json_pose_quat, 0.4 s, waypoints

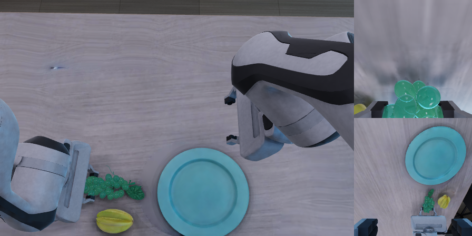R 471 -92 282, -3 54 -84, -100 0 3, 78. L 377 244 32, -5 -57 -82, 100 -3 -3, 51. Camera 196 15 925, 39 1 -92, 2 -100 0
{"right": {"position": [0.471, -0.092, 0.282], "rotation": [0.188, -0.675, 0.681, 0.212], "gripper": 0.078}, "left": {"position": [0.377, 0.244, 0.032], "rotation": [0.196, 0.681, 0.668, -0.226], "gripper": 0.051}}

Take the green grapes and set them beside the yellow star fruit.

{"left": {"position": [0.377, 0.244, 0.031], "rotation": [0.196, 0.682, 0.668, -0.225], "gripper": 0.049}}
